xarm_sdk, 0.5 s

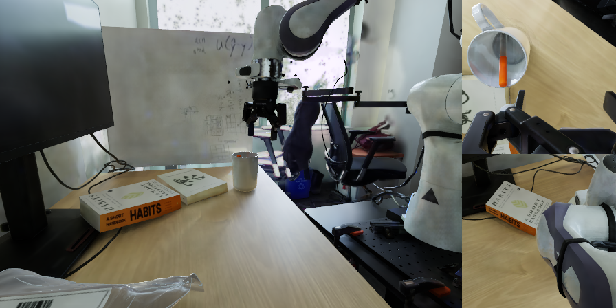R 373 -264 193, 4 0 -100, -43 90 -1, 88. Camera 631 366 309, -24 -94 -24, -97 25 0
arm.set_servo_cartesian([373.3, -263.5, 192.9, -179.2, 2.2, -154.4])
arm.set_gripper_position(848)

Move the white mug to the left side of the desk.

arm.set_servo_cartesian([361.3, -304.0, 177.6, -177.2, 0.2, -150.0])
